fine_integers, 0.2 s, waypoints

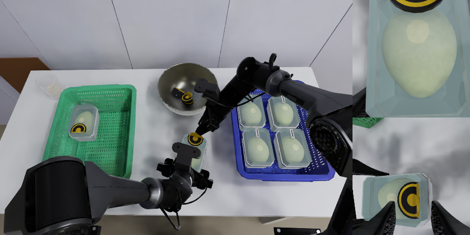R 315 -41 123, -26 54 -80, 87 -24 -44, 36. L 211 0 39, 51 -12 -85, -30 -95 -4, 81. Camera 1 5 728, 50 4 -87, 2 -100 -4
31464,-4082,12346,-20724,-14076,-1217,3580,21134,26,3895,29476,-4777,8373,8102

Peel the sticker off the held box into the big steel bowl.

30751,-3007,9726,-20947,-14012,-689,3567,21040,190,3209,29701,-4711,8119,6762
